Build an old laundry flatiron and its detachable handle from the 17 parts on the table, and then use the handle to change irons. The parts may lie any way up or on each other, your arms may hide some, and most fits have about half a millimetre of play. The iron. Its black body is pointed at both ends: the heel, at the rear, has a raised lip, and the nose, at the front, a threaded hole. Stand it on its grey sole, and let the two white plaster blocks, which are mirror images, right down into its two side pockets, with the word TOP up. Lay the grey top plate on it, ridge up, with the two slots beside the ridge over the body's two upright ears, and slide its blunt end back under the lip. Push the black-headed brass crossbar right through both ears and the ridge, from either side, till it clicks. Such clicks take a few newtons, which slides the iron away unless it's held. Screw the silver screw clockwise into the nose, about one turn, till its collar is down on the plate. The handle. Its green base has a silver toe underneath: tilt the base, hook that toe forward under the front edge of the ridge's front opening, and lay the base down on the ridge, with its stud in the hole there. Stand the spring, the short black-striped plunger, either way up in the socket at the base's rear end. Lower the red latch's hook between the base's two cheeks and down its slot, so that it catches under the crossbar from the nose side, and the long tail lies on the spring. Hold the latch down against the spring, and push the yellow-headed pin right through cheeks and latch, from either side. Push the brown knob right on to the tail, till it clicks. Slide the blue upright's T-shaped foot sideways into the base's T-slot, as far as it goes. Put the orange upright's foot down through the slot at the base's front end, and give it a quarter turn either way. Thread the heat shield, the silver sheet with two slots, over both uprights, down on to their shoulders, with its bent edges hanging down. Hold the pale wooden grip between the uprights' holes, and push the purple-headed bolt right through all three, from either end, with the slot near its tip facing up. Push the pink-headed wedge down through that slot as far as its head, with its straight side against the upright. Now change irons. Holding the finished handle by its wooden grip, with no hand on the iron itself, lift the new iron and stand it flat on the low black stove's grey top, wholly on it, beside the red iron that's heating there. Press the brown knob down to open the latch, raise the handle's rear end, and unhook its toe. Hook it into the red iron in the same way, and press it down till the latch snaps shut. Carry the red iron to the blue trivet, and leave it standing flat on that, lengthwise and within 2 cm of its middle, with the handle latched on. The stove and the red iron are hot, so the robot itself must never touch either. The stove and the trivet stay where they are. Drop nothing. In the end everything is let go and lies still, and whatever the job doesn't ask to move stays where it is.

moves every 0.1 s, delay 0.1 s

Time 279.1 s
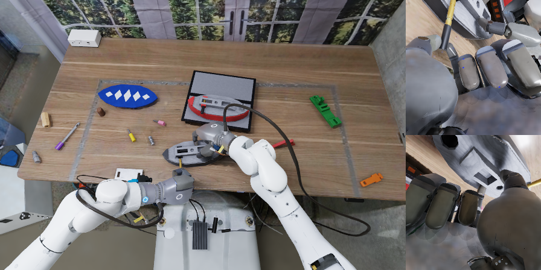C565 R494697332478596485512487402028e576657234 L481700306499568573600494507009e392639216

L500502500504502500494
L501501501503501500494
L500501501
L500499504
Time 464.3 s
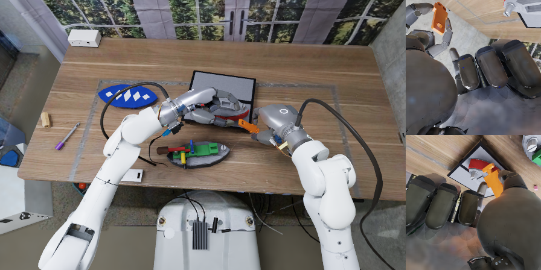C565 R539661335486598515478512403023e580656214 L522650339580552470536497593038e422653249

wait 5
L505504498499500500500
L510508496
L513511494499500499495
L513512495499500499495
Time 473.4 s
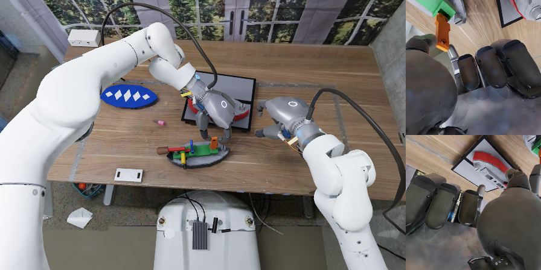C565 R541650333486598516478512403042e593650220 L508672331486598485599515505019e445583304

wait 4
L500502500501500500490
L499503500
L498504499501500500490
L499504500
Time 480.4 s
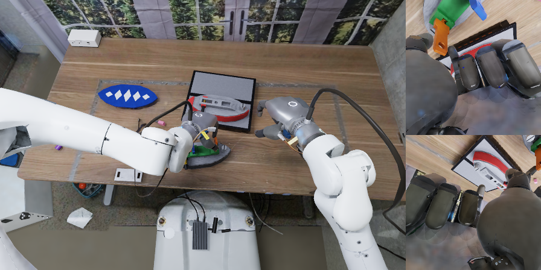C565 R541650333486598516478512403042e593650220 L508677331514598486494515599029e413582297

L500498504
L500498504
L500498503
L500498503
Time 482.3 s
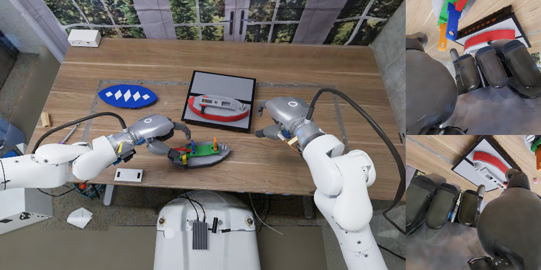C565 R541650333486598516478512403042e593650220 L481668323555583488528496596041e378581260

L430519479501498479500
L434519478502497482500
L438520477502493486500
L440521476502489489500
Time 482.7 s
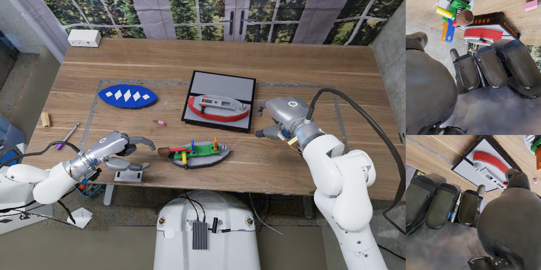C565 R541650333486598516478512403042e593650220 L455672314578562493522483596041e377592255

L440523477502484497513
L433522478504480502513e489523430
L428533482502484513517e491514431
L439525482500486517513e493503428
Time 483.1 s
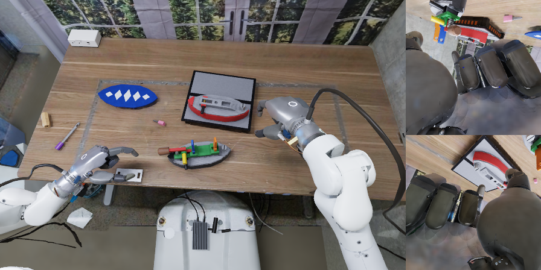C565 R541650333486598516478512403042e593650220 L442678310582557504509480598056e376603244

L441530487497488527506e495485425
L453531496494491535505e496476426
L458534502490494544505e497472422
L461533507488495550500e497471422
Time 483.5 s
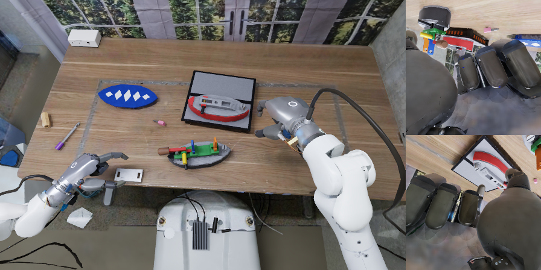C565 R541650333486598516478512403042e593650220 L433687308575565510504481598067e375606233

L459532514486496555500e498470426
L454526516485495555500e498471432
L447520519486493554500e497471439
L442510517488492546500e497470448
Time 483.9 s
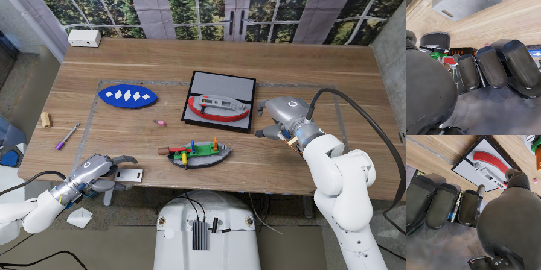C565 R541650333486598516478512403042e593650220 L437696309559580504511486598068e375607225

L440502515490491538500e497470458
L447495511492492529500e497474469
L461492507495494519500e498481479
L481491504499497508500
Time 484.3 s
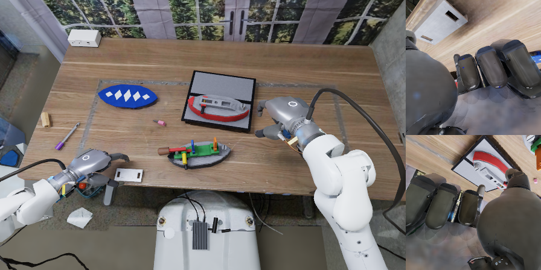C565 R541650333486598516478512403042e593650220 L425699312530595499508499600068e374602215

L496496500
hold
hold
hold
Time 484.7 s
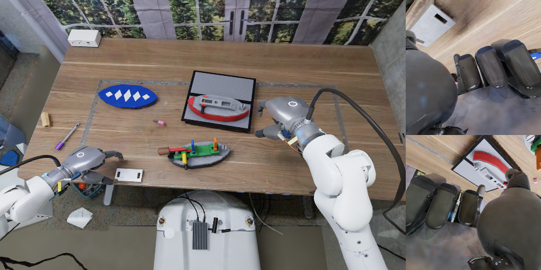C565 R541650333486598516478512403042e593650220 L422698313526597499507499600068e374600214

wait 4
L500507499500500500496
L499515499
L497522498499499500495
L497524498e503518502
L498521497e504525494
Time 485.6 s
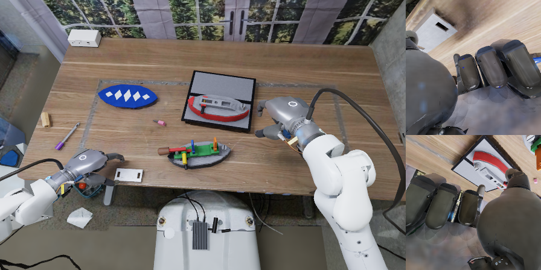C565 R541650333486598516478512403042e593650220 L422703312526597499506499600063e374601217

L502514501
L502509504500500499493
L500511502500500500492e506521494
L499507501e505518491
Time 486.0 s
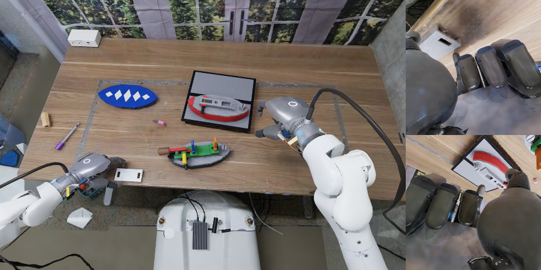C565 R541650333486598516478512403042e593650220 L422710312526596499506500600056e375607216

L500501503
L499499503500500500460
L499500501500500500460
L499501500500500500460
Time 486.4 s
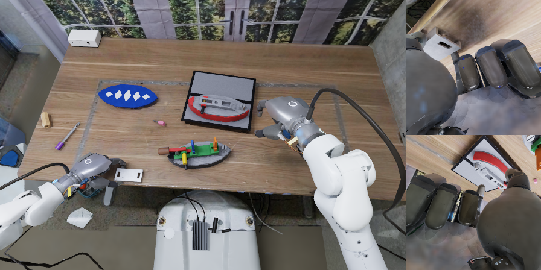C565 R541650333486598516478512403042e593650220 L422710312527596499506499600044e376611214

L499501500500500500460
L499501500500500500460
hold
hold
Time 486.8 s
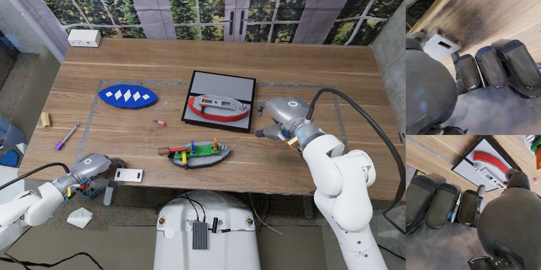C565 R541650333486598516478512403042e593650220 L422710312527596499506499600044e376611213

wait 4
L499490500
L499480500
L502464506503497500490e502497476
L503455511507495500490e505501466
L506444520513490498490
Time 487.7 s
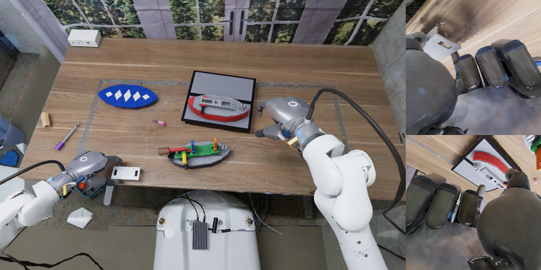C565 R541650333486598516478512403042e593650220 L422702313526597501503498600044e377610208

L508438525516487498490
L525442520514487497490
L540448515512488497490
L557460507507492497490
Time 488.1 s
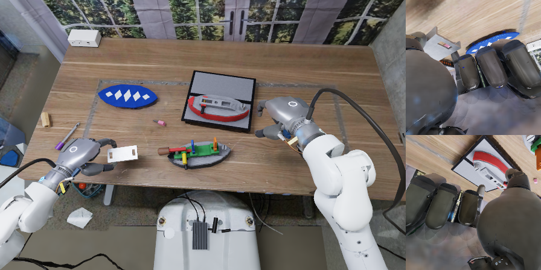C565 R541650333486598516478512403042e593650220 L426681322524594524484479597044e381613195

L567470502504495497490
L572477501501498497490
L574482501498500497490e501526535
L573485504495503497490e502530552
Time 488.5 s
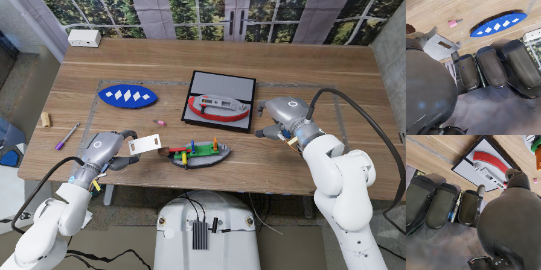C565 R541650333486598516478512403042e593650220 L448672324523593530475476594044e383620199

L574486506492506497490
L572488510491508499490
L573489512490510499490
L565493511490509498490
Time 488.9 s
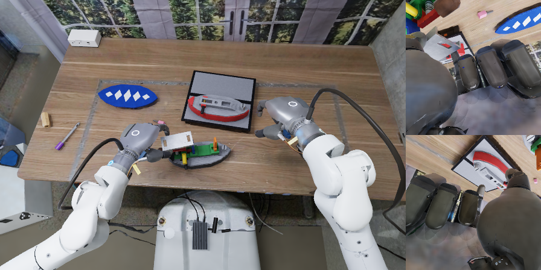C565 R541650333486598516478512403042e593650220 L474670326525596515480490597044e387632222

L555496511492508498490
L532506507496504499490
L514514504
L504512500
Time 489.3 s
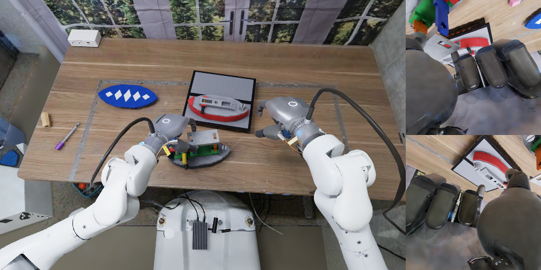C565 R541650333486598516478512403043e593650220 L492671329527596504488499599044e397642239

L502505499
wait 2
L501499499
L501499499
hold
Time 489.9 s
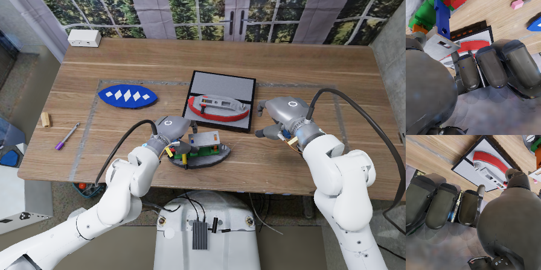C565 R541650333486598516478512403043e593650220 L492673329527596504488500599044e398643238

hold
hold
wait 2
L499501499
L499502498499501500490
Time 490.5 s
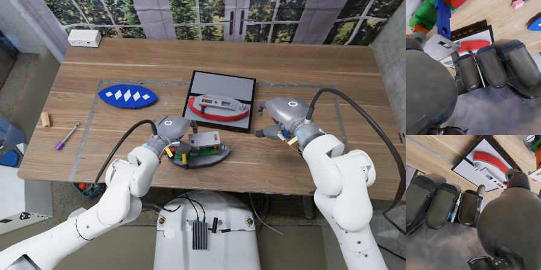C565 R541650333486598516478512403043e593650220 L492673329527596504488499599044e398643238

L499503497
L498503499
L499504499
L499505499
